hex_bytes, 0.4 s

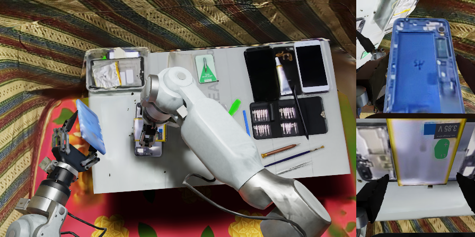R -99 1191 350, -31 95 -1, 0 -1 -100, 79. L -214 1052 324, 30 25 92, -56 -73 38, 77. Camera 1209, 0 95 30, 100 0 0

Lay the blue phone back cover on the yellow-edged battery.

7358255C888E6D85F20007F780D7FE7F77FC7FE5B7
